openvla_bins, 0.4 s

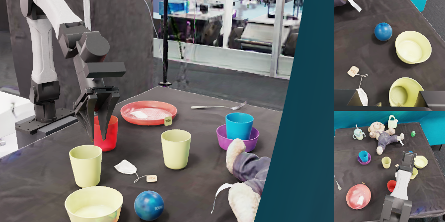R -167 60 1103, 29 90 -33, -84 8 -53, 28. Camera 568, 0 -93 -37

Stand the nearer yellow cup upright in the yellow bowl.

132 152 130 128 130 128 96
